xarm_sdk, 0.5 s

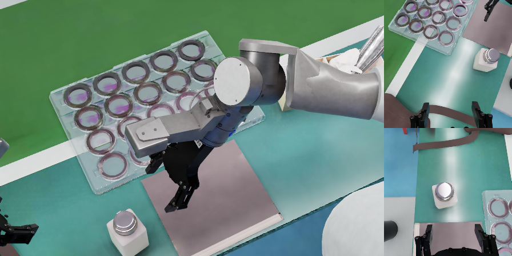R 406 62 131, 0 55 -83, 100 1 0, 70. L 435 293 184, 27 -51 -82, -89 -46 0, 70. Camera 12 196 996, 47 -23 -85, -43 -90 0
right.set_servo_cartesian([405.7, 61.5, 131.2, 179.8, -33.5, 90.6])
right.set_gripper_position(845)
left.set_servo_cartesian([435.5, 292.5, 184.2, -179.9, -34.9, -62.4])
left.set_gripper_position(850)

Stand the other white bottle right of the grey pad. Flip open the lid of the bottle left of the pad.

right.set_servo_cartesian([436.4, -9.6, 141.0, 178.1, -28.7, 94.9])
right.set_gripper_position(850)
left.set_servo_cartesian([435.3, 292.4, 184.1, -180.0, -35.1, -62.3])
